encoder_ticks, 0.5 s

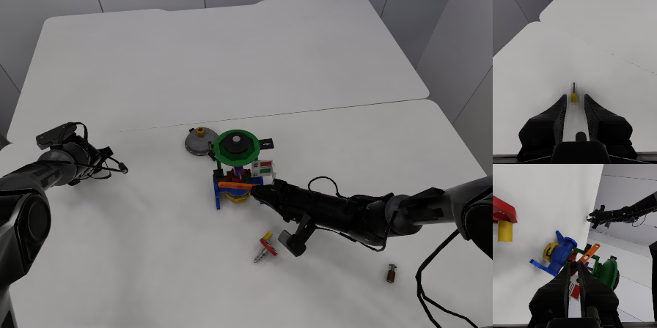R joints 24 117 -46 -36 -50 -92, 379 -21 99, 55 76 -35, -1 43 90, 10. L joints -2 130 -89 48 29 -72, 534 382 27, 47 36 -80, 56 -83 -4, 28. Camera 14 44 688, 60 -6 -80, -10 -99 0
2320,3378,1523,1636,1483,1006,10,2020,3533,1032,2589,2382,1229,28

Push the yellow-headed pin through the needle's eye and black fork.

2320,3378,1523,1636,1483,1006,0,2034,3541,1045,2602,2344,1209,27
